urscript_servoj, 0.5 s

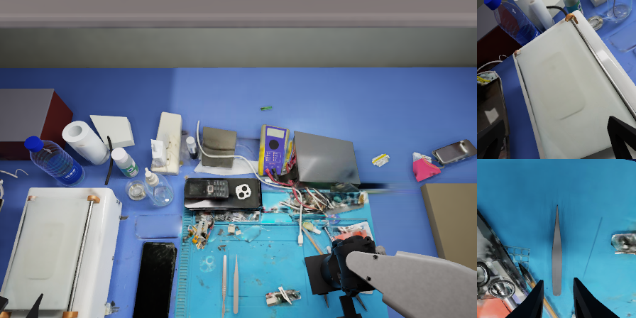R joints -52 -53 89 109 47 34 66, 422 -157 38, 1 0 -100, -16 99 0, 26. L joints -30 5 27 -134 -36 34 52, 379 391 187, 77 1 -64, -33 -84 -42, 89. Camera 357 22 743, 42 0 -91, 1 -100 0
servoj([-0.9093, -0.9199, 1.5580, 1.9081, 0.8225, 0.5923, 1.1527]) # right
rq_move(182) # right
servoj([-0.5165, 0.0885, 0.4628, -2.3436, -0.6213, 0.5871, 0.9153]) # left
rq_move(3) # left

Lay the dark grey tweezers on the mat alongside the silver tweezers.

servoj([-0.8865, -0.9061, 1.5661, 1.8733, 0.8559, 0.5768, 1.1212]) # right
